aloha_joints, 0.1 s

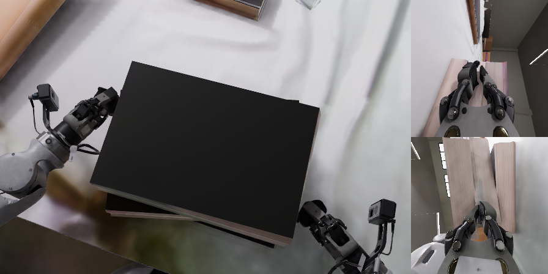R joints -101 -50 84 -101 30 -9 41, 371 -163 111, 57 81 -14, -8 -11 -99, 0. L joints 91 -35 -60 -95 -46 -23 3, 459 301 109, 93 -34 -14, 13 -5 99, 0. Camera 247 10 877, 24 8 -97, 33 -94 0
[1.580, -0.618, -1.051, -1.653, -0.805, -0.407, 0.057, 0.00, -1.768, -0.865, 1.463, -1.767, 0.516, -0.153, 0.717, 0.00]

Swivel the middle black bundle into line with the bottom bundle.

[1.584, -0.621, -1.046, -1.630, -0.809, -0.421, 0.034, 0.00, -1.742, -0.874, 1.452, -1.730, 0.517, -0.153, 0.724, 0.00]
